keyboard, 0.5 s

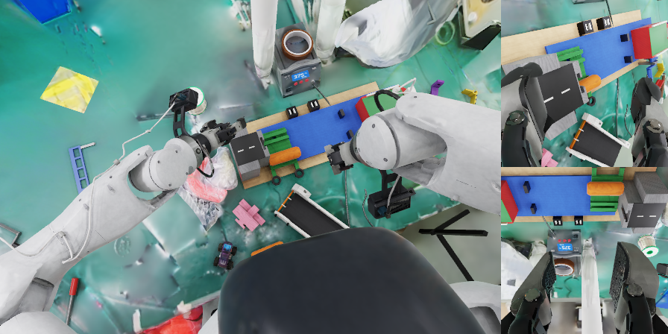R 188 678 175, -6 99 12, -94 -2 -33, 50. L -49 804 282, 52 61 59, 76 -65 0, 70. Camera 1044, 0 98 22, 100 0 0

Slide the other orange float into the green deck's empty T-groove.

R> a8 f14 s21 k3 q16 l4
